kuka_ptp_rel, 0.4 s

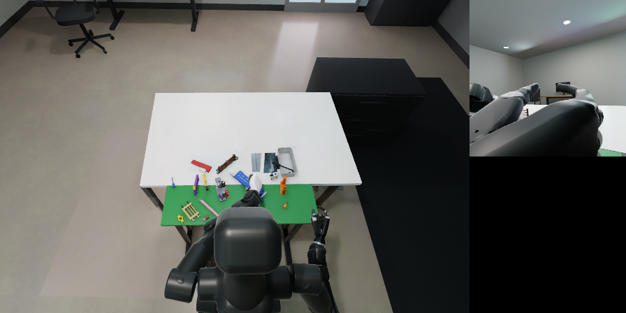R joints 20 -27 -3 -21 38 -15 -23, 317 -379 169, 78 41 47, 50 -87 -6, 24, tips 2 91 167, 2 135 185, -10 96 122, -27 101 119, -48 106 117. L joints -53 -10 -44 37 104 3 -44, 542 -82 17, 45 45 -77, 70 -72 -2, 55, tips -5 91 166, -4 161 173, 7 110 114, 24 113 115, 42 111 114. Camera -88 40 1249, 56 -3 -83, -4 -100 1

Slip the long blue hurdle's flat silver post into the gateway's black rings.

R: GRIP(28.1)
L: PTP_REL {A1 -0.30, A2 0.02, A3 -0.26, A4 -0.14, A5 -0.34, A6 0.16, A7 -0.45}
L: GRIP(10.0)
